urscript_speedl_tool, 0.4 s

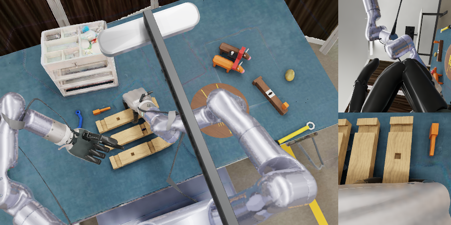R -139 1234 454, -38 85 -37, -48 16 86, 48, tips -16 93 121, -32 128 144, -31 74 86, -43 74 67, -58 71 57. L -146 1000 277, 97 -20 16, 20 98 1, 52, tips 24 89 126, 45 129 145, 34 77 77, 47 83 63, 62 81 51. Camera 1262, 0 94 35, 100 0 0

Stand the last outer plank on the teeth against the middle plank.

speedl(in_tool([0.001, -0.001, 0.002, 0.00, 0.01, 0.00]), a=5) # right
rq_move(86) # right
set_thumb([-0.002, -0.005, 0.007]) # right
set_index([0.000, 0.011, 0.001]) # right
set_middle([0.000, 0.000, 0.000]) # right
set_ring([0.000, 0.000, 0.000]) # right
set_little([0.000, 0.000, 0.000]) # right
speedl(in_tool([0.000, 0.000, 0.000, 0.00, 0.00, 0.00]), a=5) # left
rq_move(99) # left
set_thumb([0.000, 0.000, 0.000]) # left
set_index([0.000, 0.000, 0.000]) # left
set_middle([0.000, 0.000, 0.000]) # left
set_ring([0.000, 0.000, 0.000]) # left
set_little([0.000, 0.000, 0.000]) # left
